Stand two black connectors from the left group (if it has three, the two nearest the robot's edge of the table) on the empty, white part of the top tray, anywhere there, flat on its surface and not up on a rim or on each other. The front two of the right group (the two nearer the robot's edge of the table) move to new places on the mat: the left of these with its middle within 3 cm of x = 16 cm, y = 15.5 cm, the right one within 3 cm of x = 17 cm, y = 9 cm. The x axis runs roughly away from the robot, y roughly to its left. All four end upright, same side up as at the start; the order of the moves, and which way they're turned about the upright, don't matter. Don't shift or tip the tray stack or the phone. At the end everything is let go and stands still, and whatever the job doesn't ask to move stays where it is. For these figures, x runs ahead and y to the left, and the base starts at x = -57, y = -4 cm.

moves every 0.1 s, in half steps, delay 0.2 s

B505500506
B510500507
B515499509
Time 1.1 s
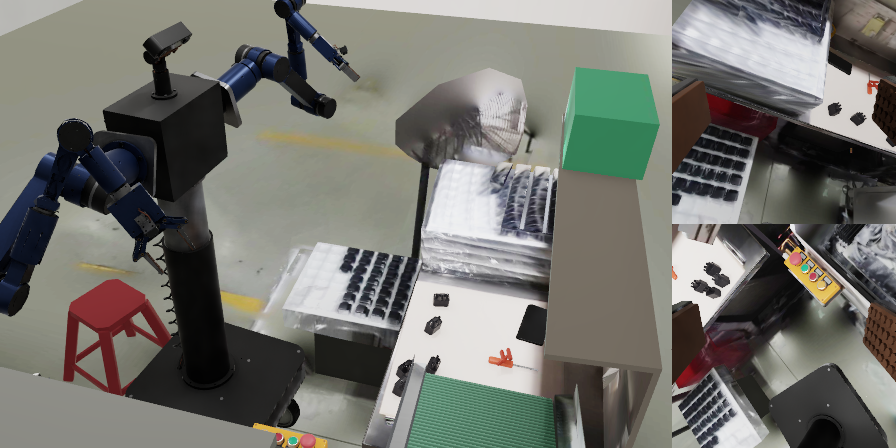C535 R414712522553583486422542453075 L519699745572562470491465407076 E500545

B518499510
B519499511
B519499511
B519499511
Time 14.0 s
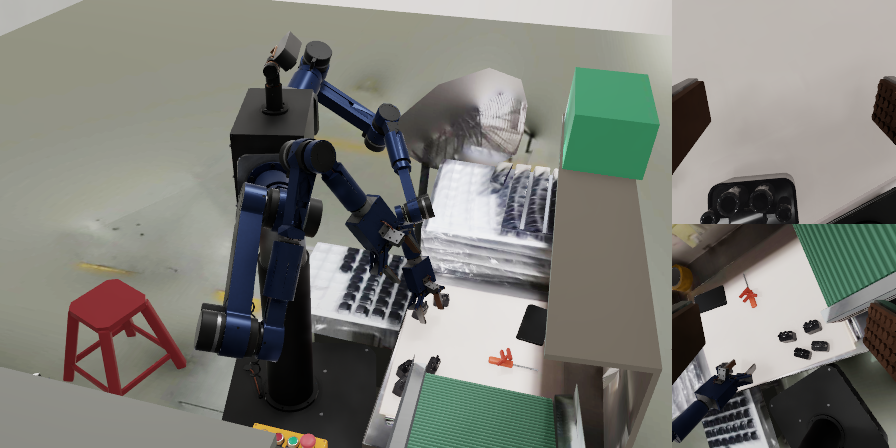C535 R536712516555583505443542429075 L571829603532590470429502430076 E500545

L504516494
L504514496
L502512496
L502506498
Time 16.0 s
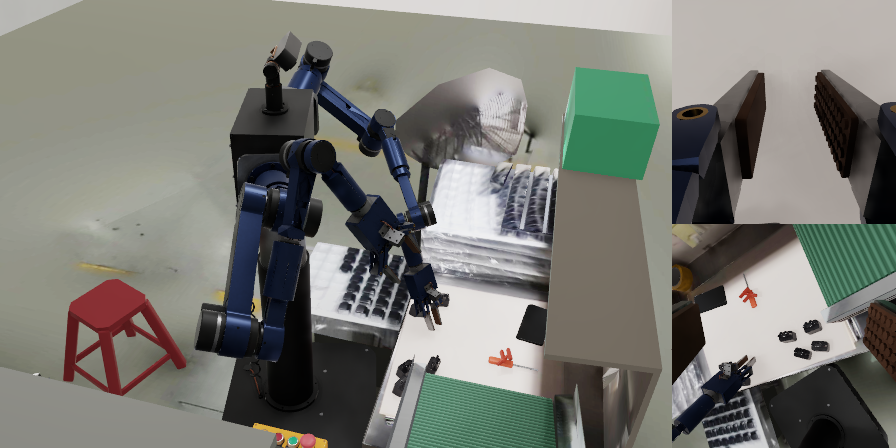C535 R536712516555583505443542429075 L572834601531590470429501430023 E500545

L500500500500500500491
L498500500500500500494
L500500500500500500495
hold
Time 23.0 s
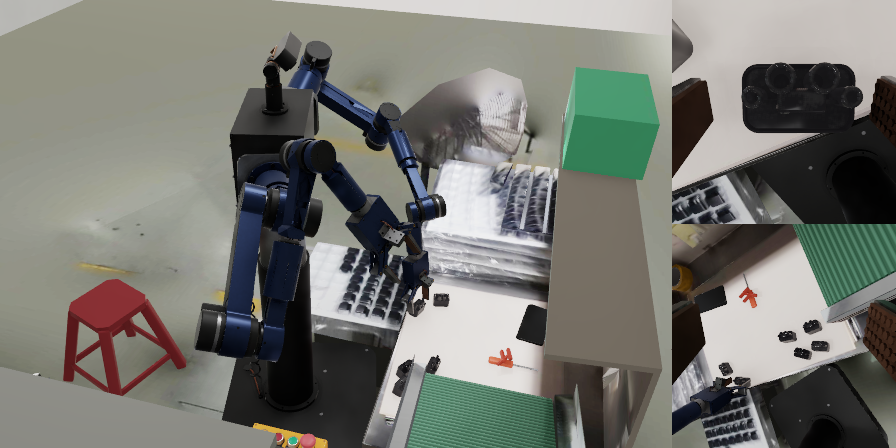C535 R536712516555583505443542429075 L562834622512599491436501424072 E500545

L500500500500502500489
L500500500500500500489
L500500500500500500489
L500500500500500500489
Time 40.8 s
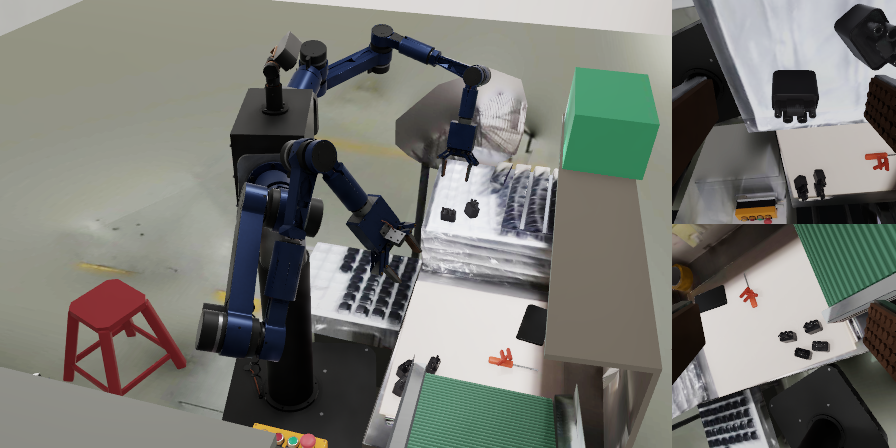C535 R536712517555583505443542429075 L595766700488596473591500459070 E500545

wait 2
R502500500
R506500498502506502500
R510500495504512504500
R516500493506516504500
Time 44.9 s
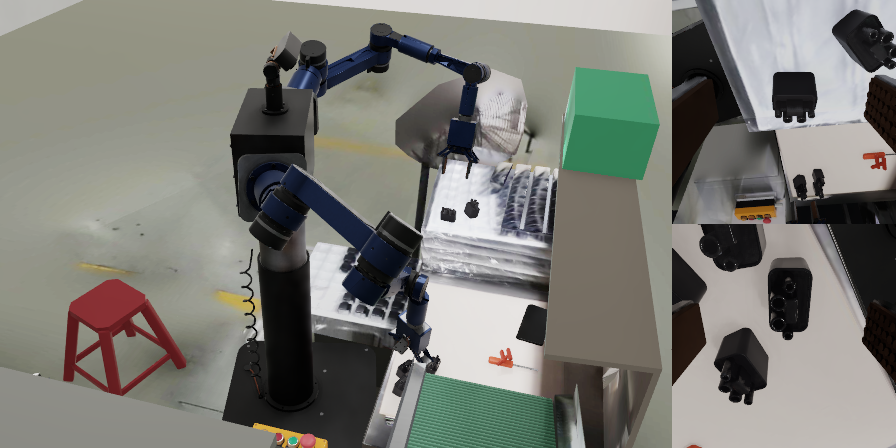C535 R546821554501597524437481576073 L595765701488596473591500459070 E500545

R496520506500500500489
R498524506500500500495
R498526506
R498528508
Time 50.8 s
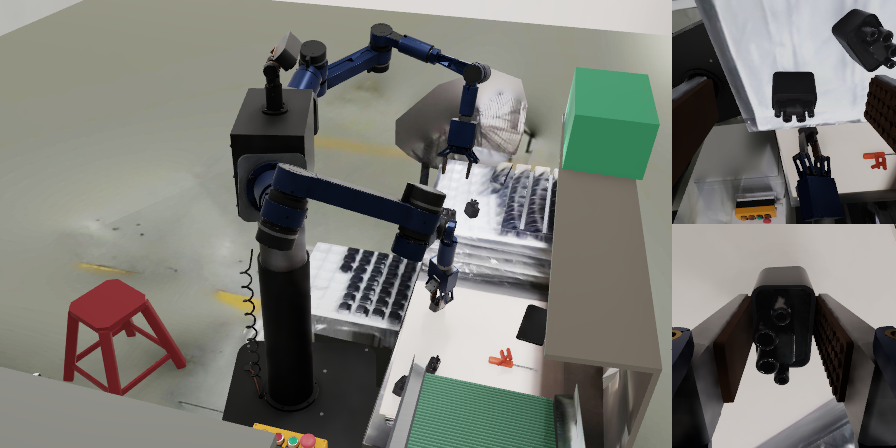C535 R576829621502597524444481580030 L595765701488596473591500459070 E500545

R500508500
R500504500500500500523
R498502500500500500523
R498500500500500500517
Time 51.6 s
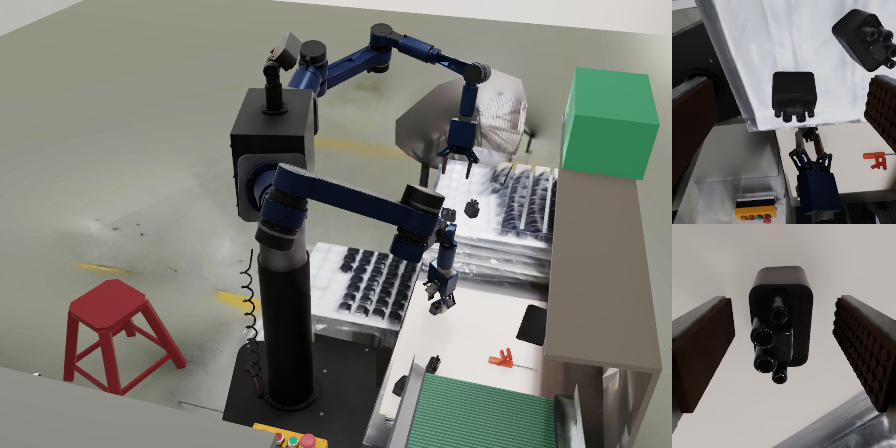C535 R576831621502597524444481580051 L595765701488596473591500459070 E500545

R500490498
R502478494
R502472492
R502472494
R502474494
R502474492
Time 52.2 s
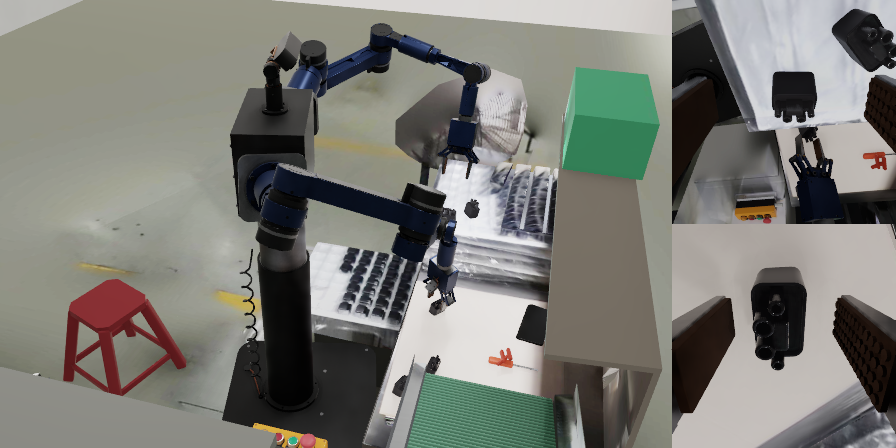C535 R576827620502597524444481580051 L595765701488596473591500459070 E500545

R500474492
R502480496
R502492498
hold
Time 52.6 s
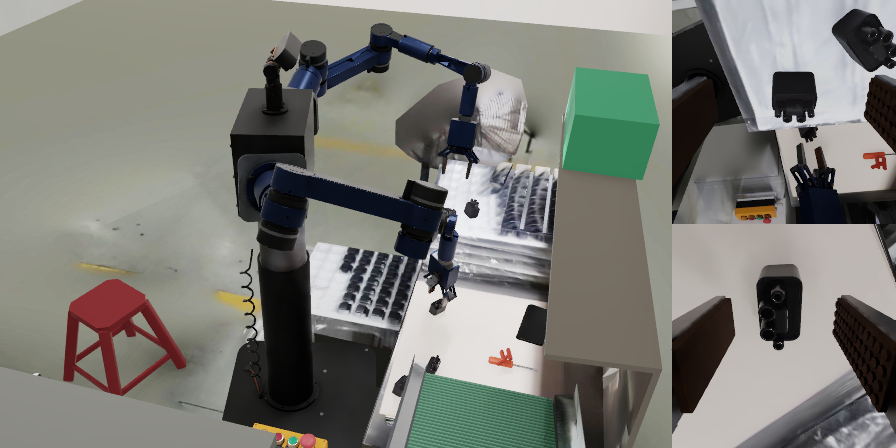C535 R576821619502597524444481580051 L595765701488596473591500459070 E500545

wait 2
R500502498
R499502488498494498500
R497504476498486496500
R496506466498482494500
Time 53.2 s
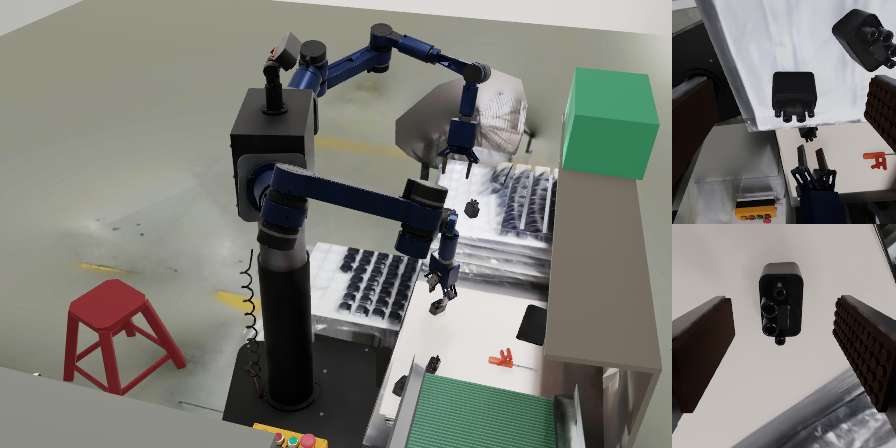C535 R576821618502597524443481580051 L595765701488596473591500459070 E500545

R493506454496476494500
R491508446496470494500
R489508439496468494500
R486508431494464492500
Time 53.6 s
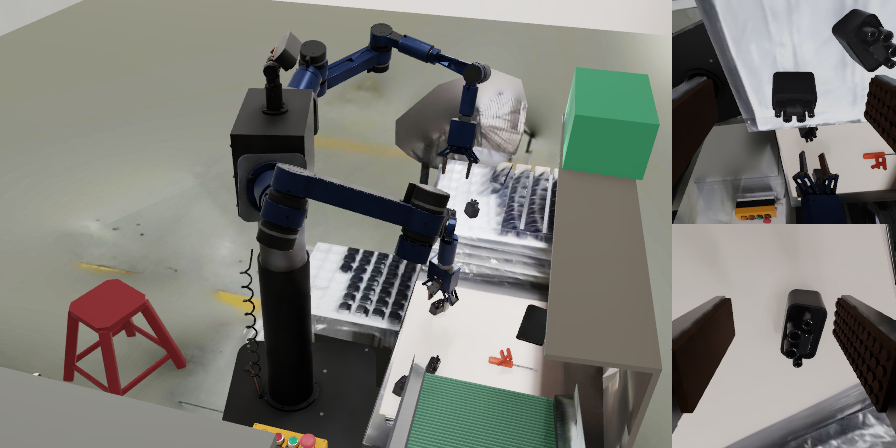C535 R575822610502598522429486569051 L595765701488596473591500459070 E500545

R482506425494460492500
R478504419494456492500
R475504417494454492500
R471504415492454492500
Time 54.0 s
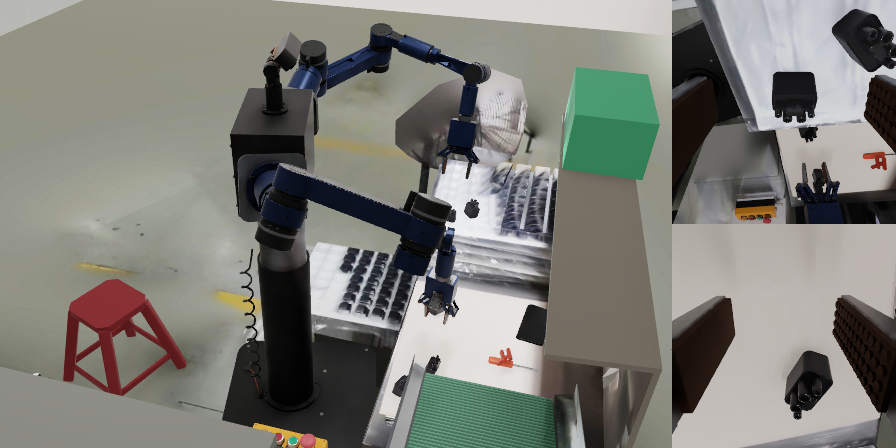C535 R571823596502598518411493545051 L595765701488596473591500459070 E500545

R469502414492452492500
R465498416494450494500
R461494418492452496500
R460494420492452496500
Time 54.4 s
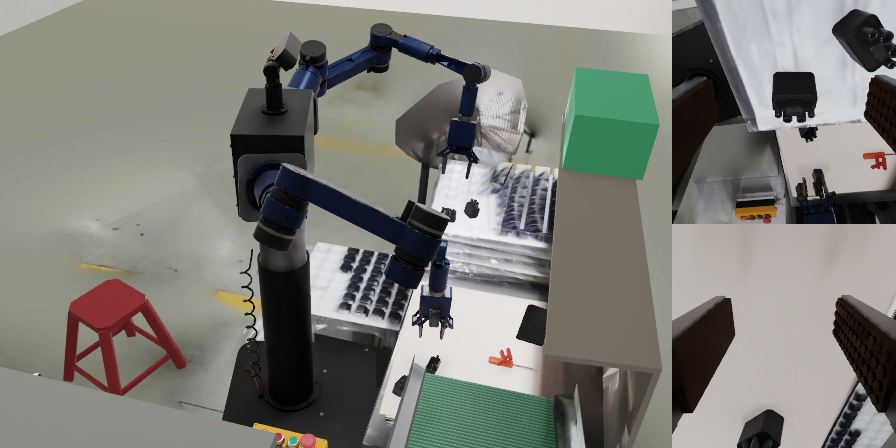C535 R564823578502599513400501508051 L595765701488596473591500459070 E500545

R460492426494452496500
R458490428494452496500
R458488434494454496500
R461488440494458498500
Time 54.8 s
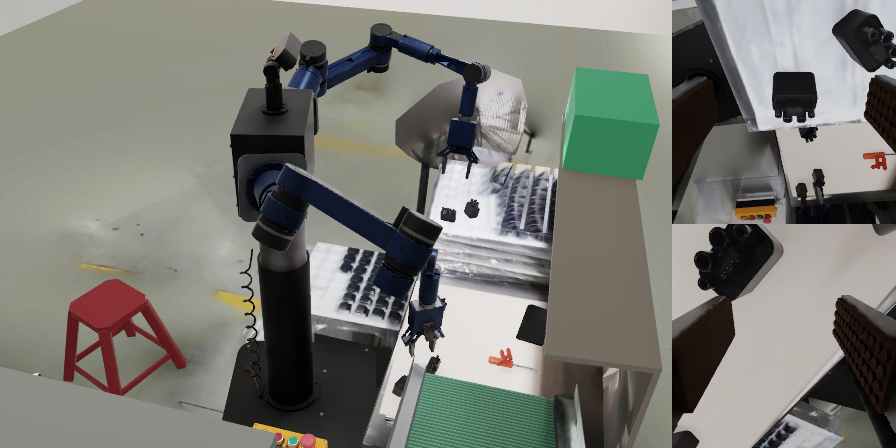C535 R555822562501600508405503469051 L595765701488596473591500459070 E500545

R463488444494462498500
R463486454496466498500
R468488460496470500500
R474490467496474500500
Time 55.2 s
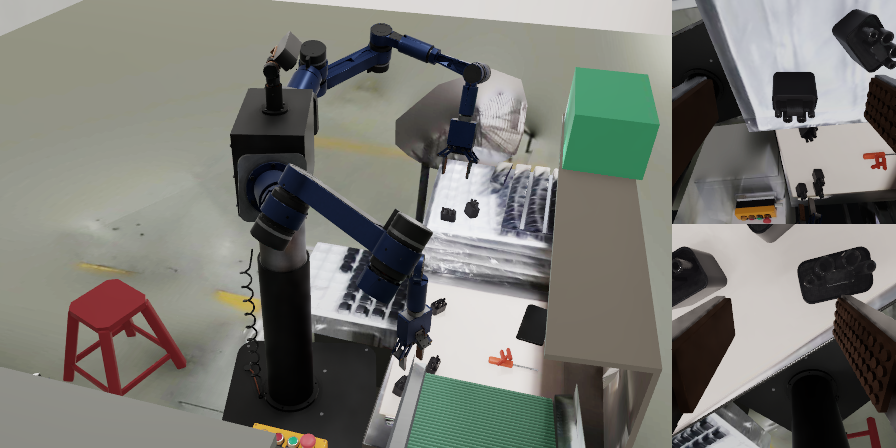C535 R546819550501600503420503440051 L595765701488596473591500459070 E500545

R479492475496480500500
R483494481498486500500
R491496490500492500500
R498498496
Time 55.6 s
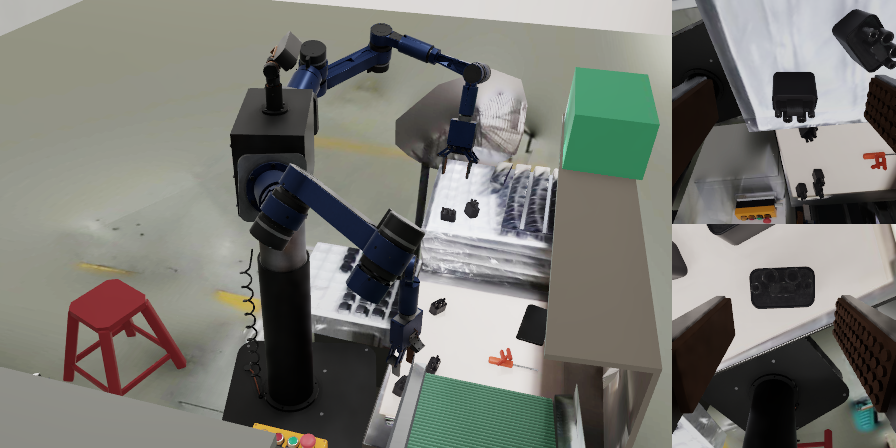C535 R541817543500600501432501426051 L595765701488596473591500459070 E500545

hold
hold
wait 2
R502512500500498500524
R504524502500498500524
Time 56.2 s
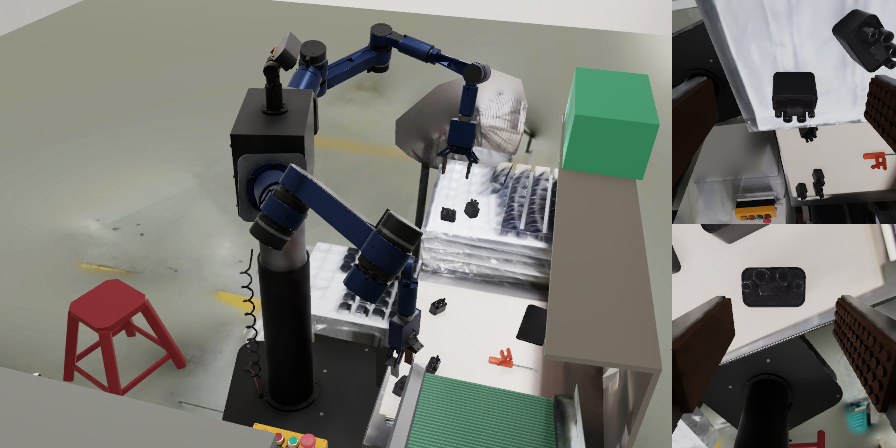C535 R540816543500600501434501425051 L595765701488596473591500459070 E500545

R504528502500500500517
R502522502500500500505
R502522502
R504524502
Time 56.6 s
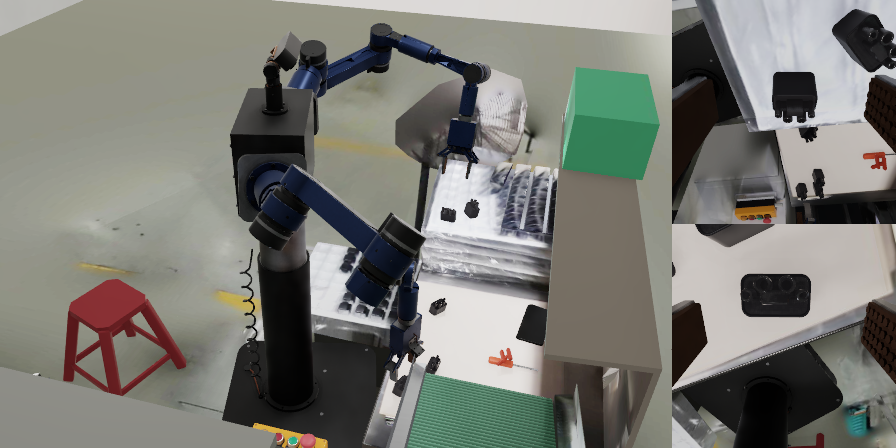C535 R541820542501600500435501424073 L595765701488596473591500459070 E500545

R504526502
R502520502
R500520502
R500524500
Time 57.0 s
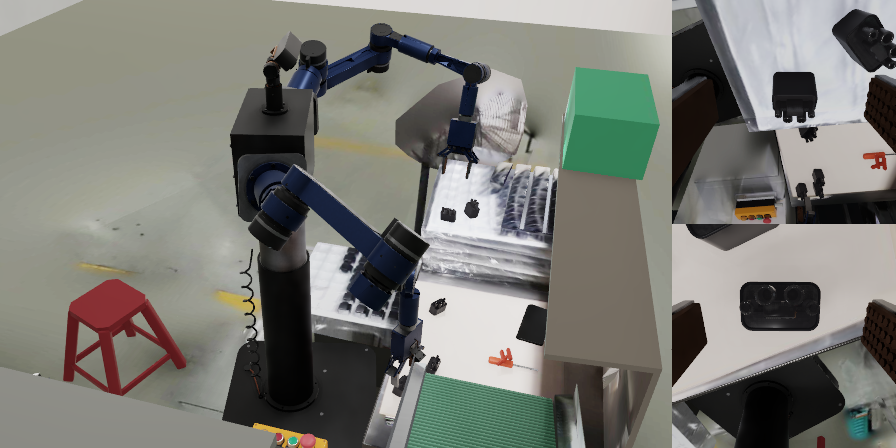C535 R542825543501600500435501424074 L595765701488596473591500459070 E500545

R498524500
R498520500
R500518500
R500516500
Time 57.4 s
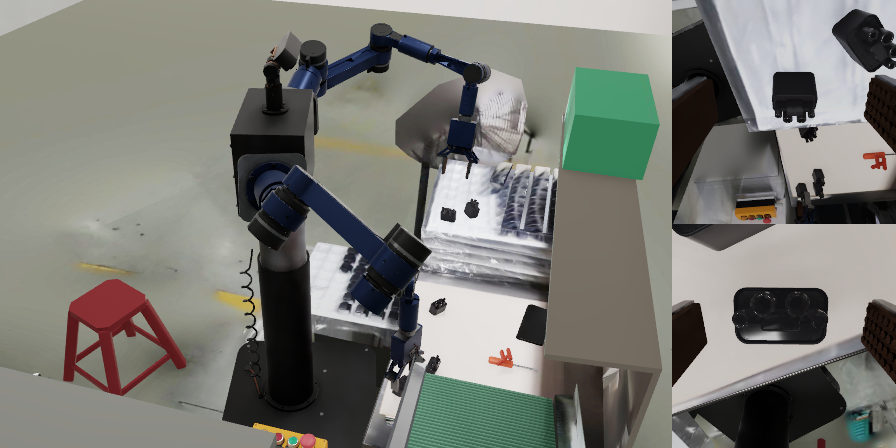C535 R542830543501600500435501424074 L595765701488596473591500459070 E500545

R500514500
R498514500
R498508500500500500495
R500502500500500500495
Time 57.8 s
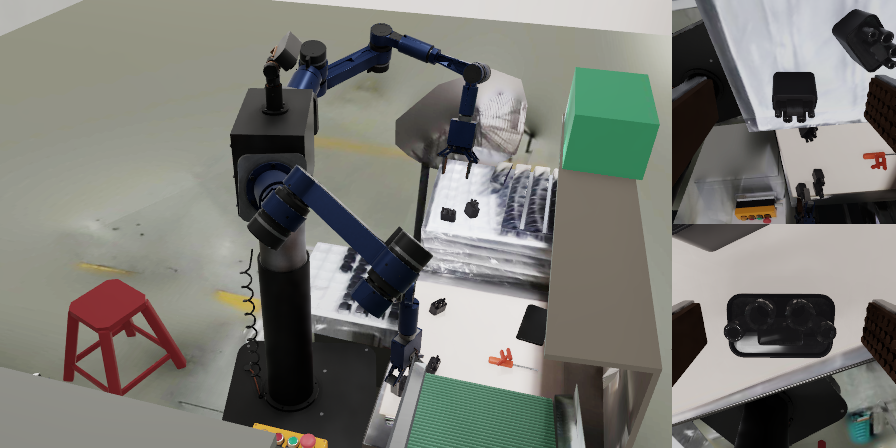C535 R542833543501600500435501424074 L595765701488596473591500459070 E500545

R500500500500500500489
R500500500500500500489
R500500500500502500489
R502500500500502500489
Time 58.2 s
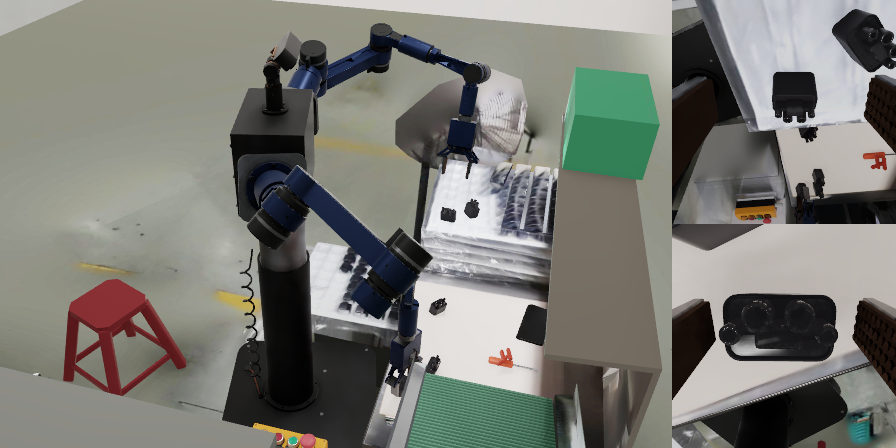C535 R542834543501600500435501424065 L595765701488596473591500459070 E500545

R502500500500500500489
R500500500500500500489
R498500500500500500489
R500500500500500500489
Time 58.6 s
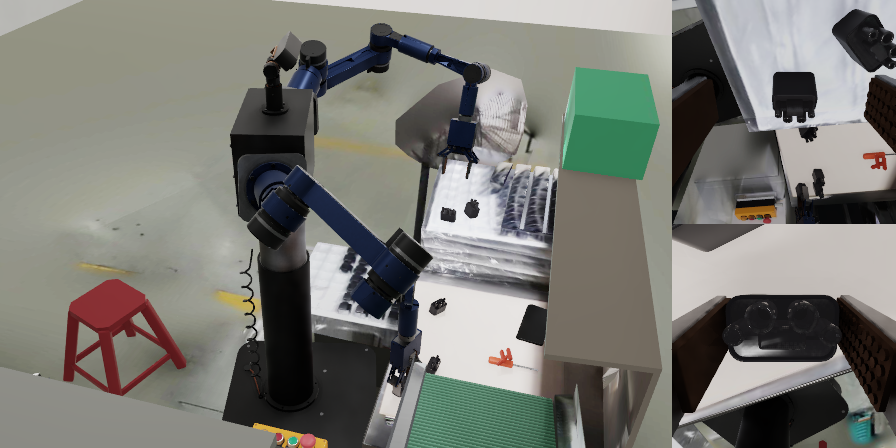C535 R542834543501600500435501424049 L595765701488596473591500459070 E500545

R500502500500500500495
R500500500500500500495
R500488500500500500495
R500476500500500500505
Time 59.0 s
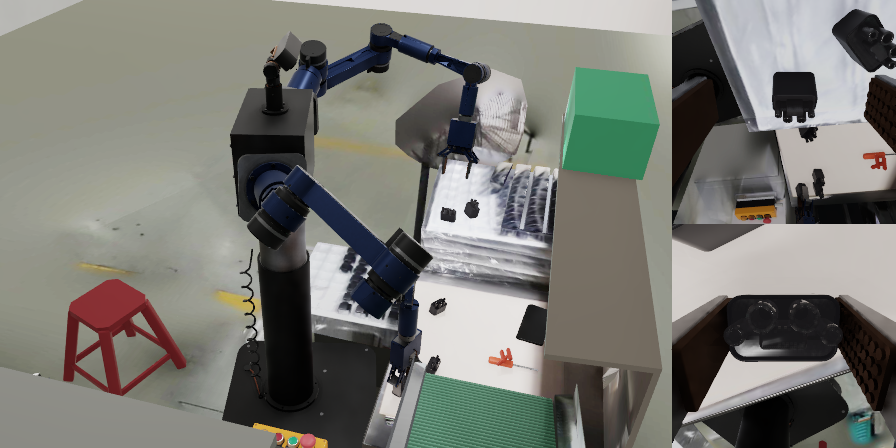C535 R542834543501600500435501424048 L595765701488596473591500459070 E500545

R502472500
R502472500
R502486500
hold
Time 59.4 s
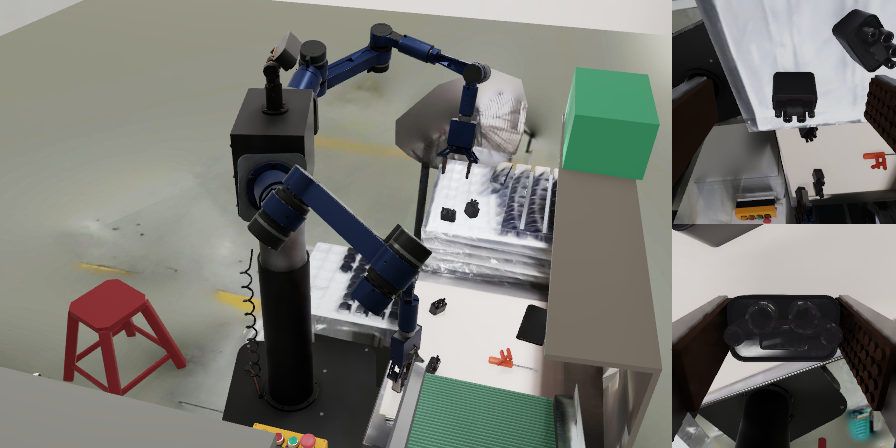C535 R542830543500600500434501424048 L595765701488596473591500459070 E500545

hold
hold
R520492535
R551472599
R555464615
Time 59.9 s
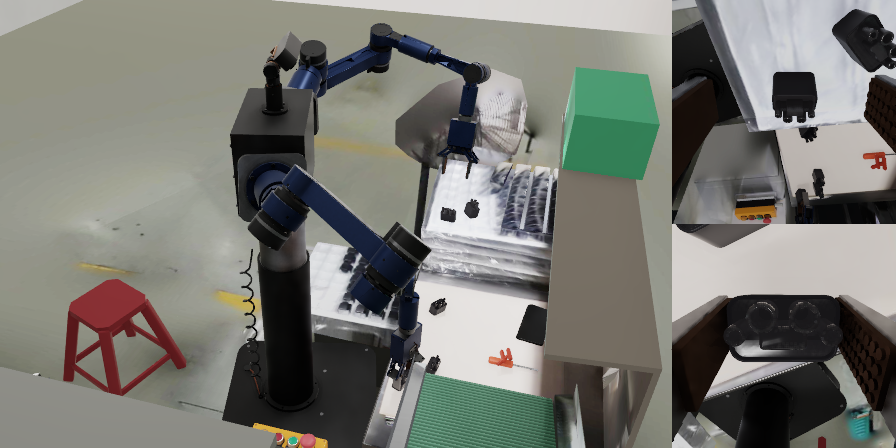C535 R542828544500600500434500425048 L595765701488596473591500459070 E500545

R526480565
R507496520
hold
hold
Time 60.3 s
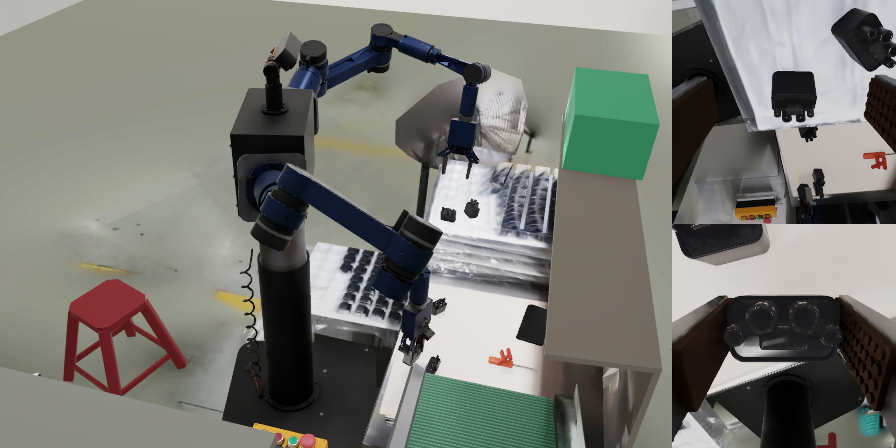C535 R550823560501600501435501424048 L595765701488596473591500459070 E500545

hold
R506502506500496500500
R526510527500488500500
R547518557500476500500
R559522587500466500500
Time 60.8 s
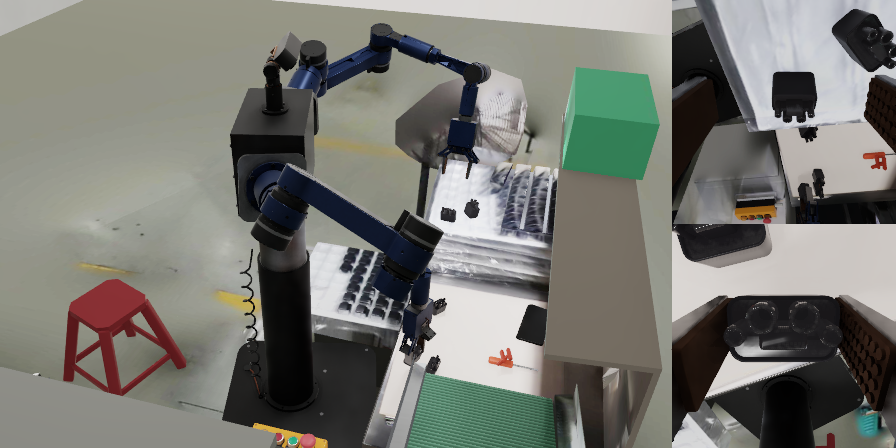C535 R552824561500600500437501423048 L595765701488596473591500459070 E500545

R560522609500462500500
R553516621500460500500
R545508620500462500500
R529504617502466500500
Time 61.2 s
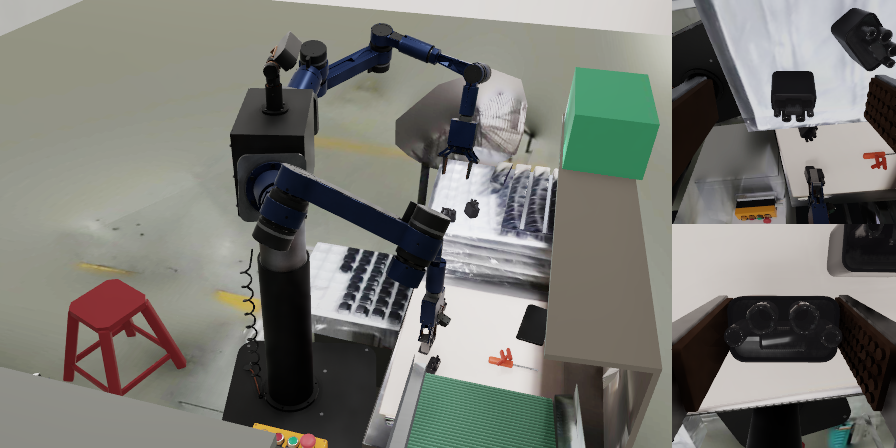C535 R564828579500600500459500409048 L595765701488596473591500459070 E500545

R517500593502472500500
R507498558500484500500
R499500524
R498500506
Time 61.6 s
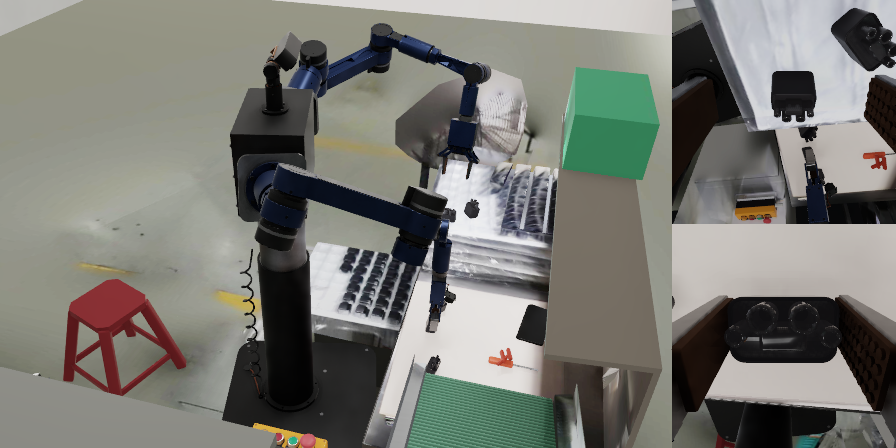C535 R570829600500600500481500402048 L595765701488596473591500459070 E500545

hold
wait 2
R506512500
R510522501
R508522502
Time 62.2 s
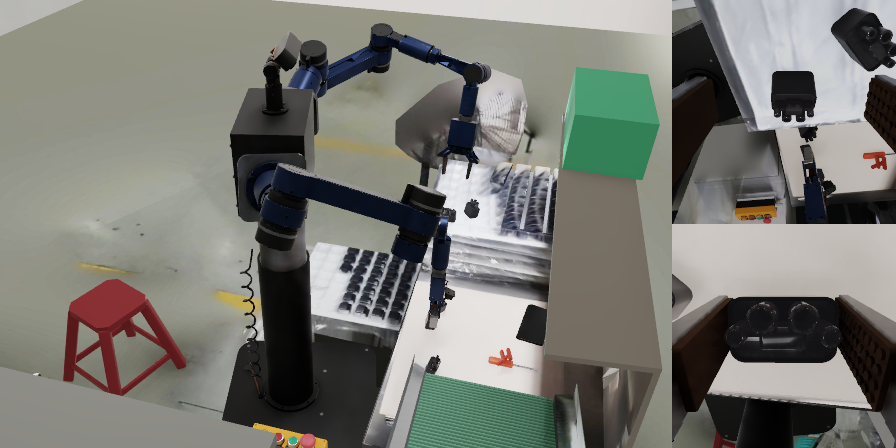C535 R571829602500600500482500402048 L595765701488596473591500459070 E500545

R506520502
R502514502
R500508500
R500504500500498500523
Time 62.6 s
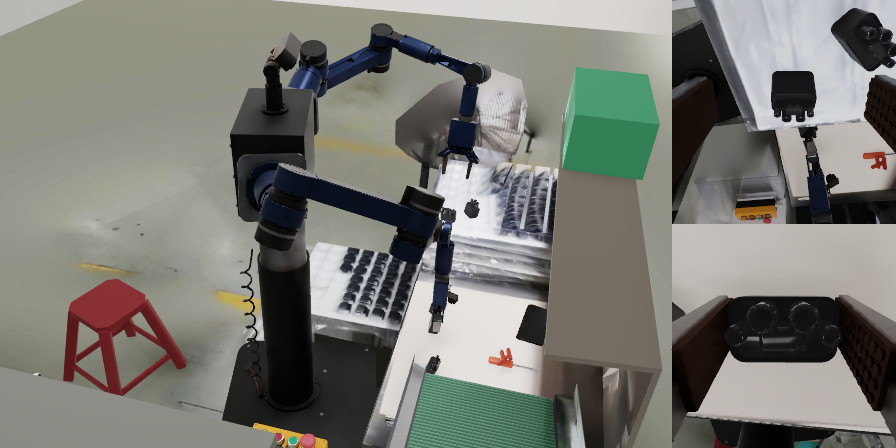C535 R573833602500600500482500402048 L595765701488596473591500459070 E500545

R498502500500498500523
R500500502500500500517
R500500500
hold
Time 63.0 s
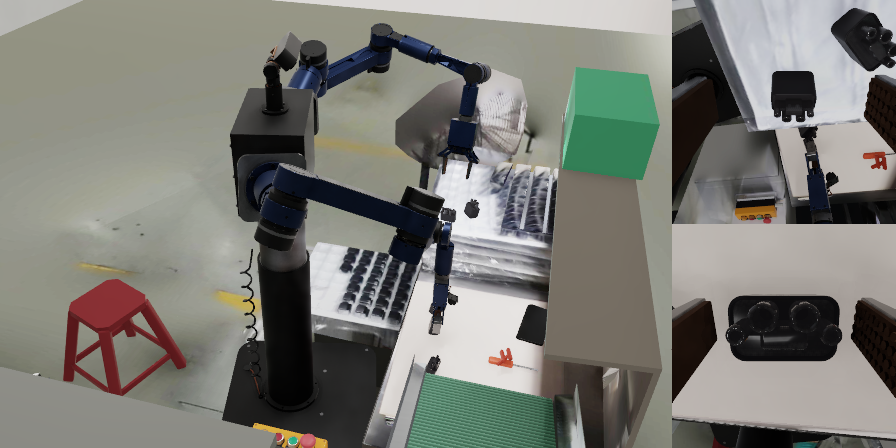C535 R573834602500600500482500402068 L595765701488596473591500459070 E500545

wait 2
R500488500
R500476500
R502474500
R502474500
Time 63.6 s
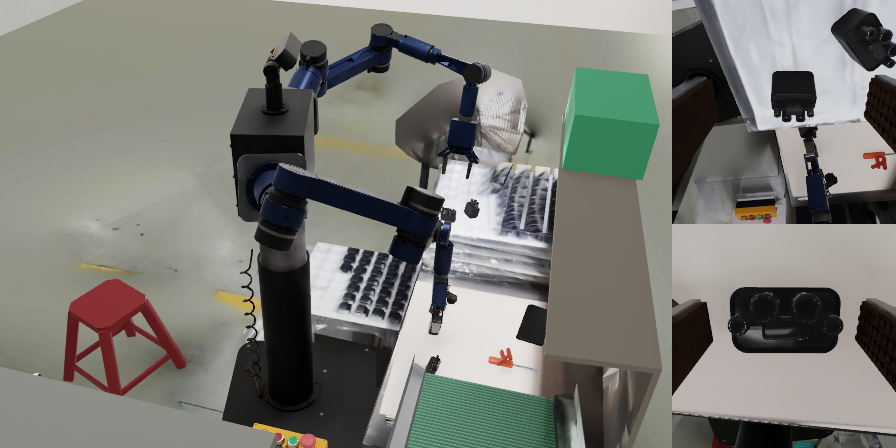C535 R572832602500600500483500401069 L595765701488596473591500459070 E500545

R500472500
R502472500
R502484500
R500494500
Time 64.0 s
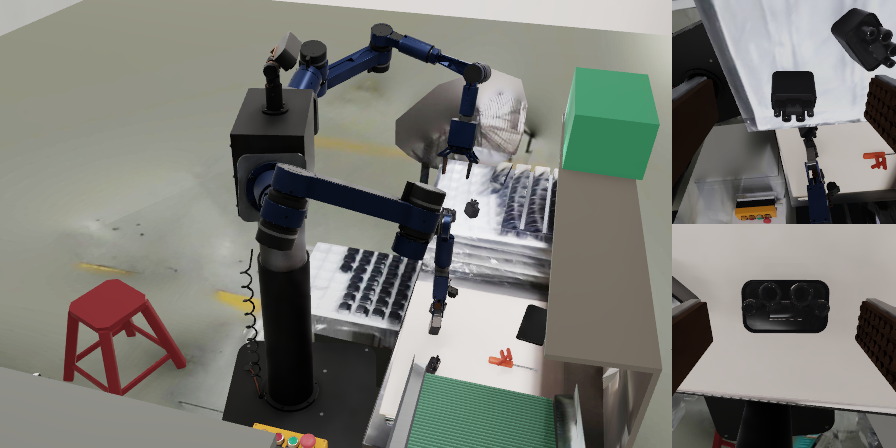C535 R572826602500600500483500401069 L595765701488596473591500459070 E500545

hold
hold
hold
R499492490
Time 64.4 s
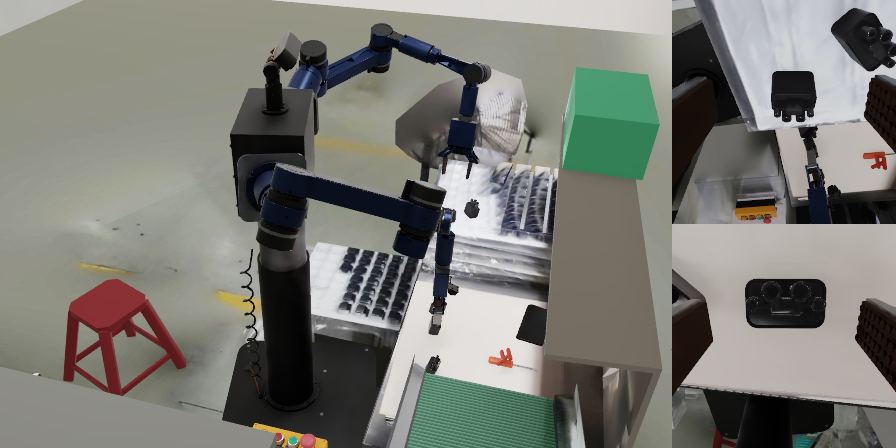C535 R572825602500600500483500401069 L595765701488596473591500459070 E500545

R498470466
R492444438
R481426421
R471424417
R472434425
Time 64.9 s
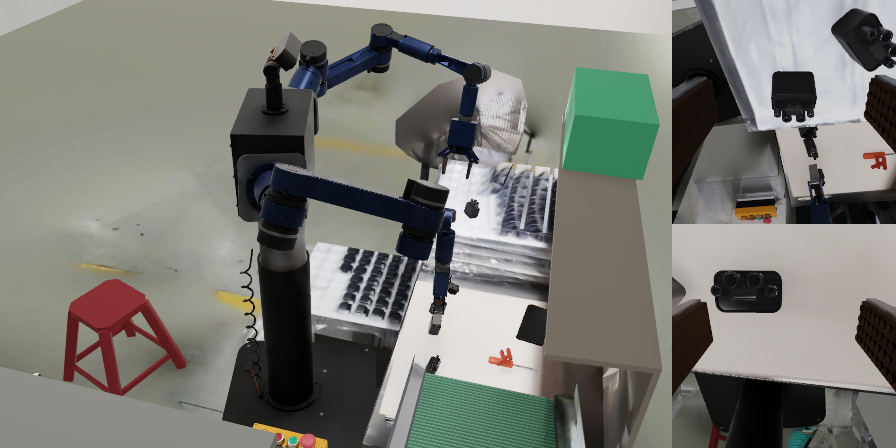C535 R570816594500600500483500401069 L595765701488596473591500459070 E500545

R481458451
R493484480
R500498496
hold
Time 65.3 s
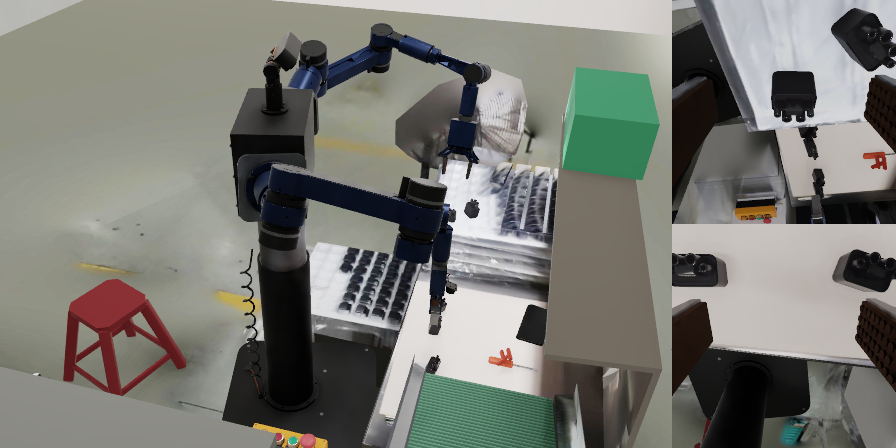C535 R565805581500600500482500402069 L595765701488596473591500459070 E500545

hold
hold
hold
hold
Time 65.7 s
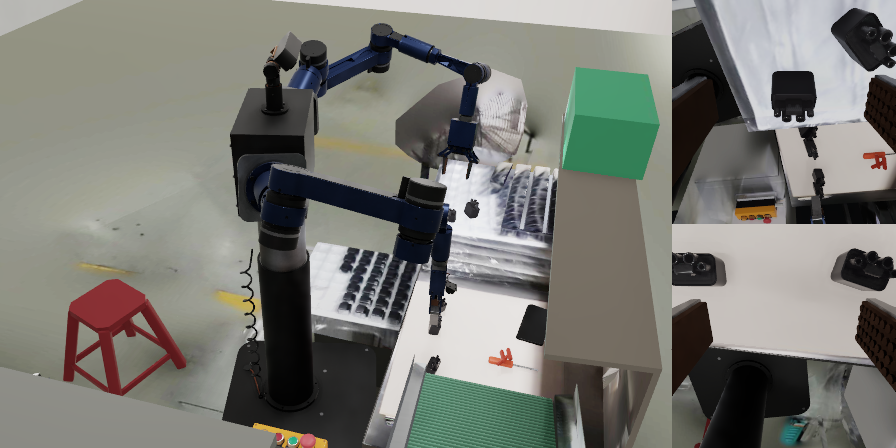C535 R565805581500600500482500402069 L595765701488596473591500459070 E500545

hold
hold
hold
hold
